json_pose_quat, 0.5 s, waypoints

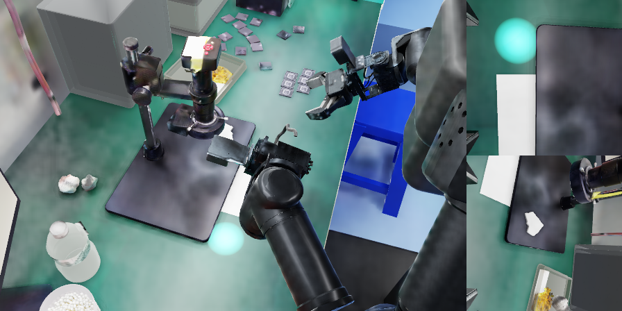R 259 -217 126, 81 14 -56, 16 -99 -1, 107. L 312 93 106, 24 -14 -96, -5 -99 13, 106. Camera 221 593 889, 17 -60 -78, -96 -28 1
{"right": {"position": [0.259, -0.217, 0.126], "rotation": [0.044, -0.882, -0.070, -0.464], "gripper": 0.107}, "left": {"position": [0.312, 0.093, 0.106], "rotation": [0.069, 0.990, -0.018, 0.123], "gripper": 0.106}}

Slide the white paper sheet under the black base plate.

{"done": true}
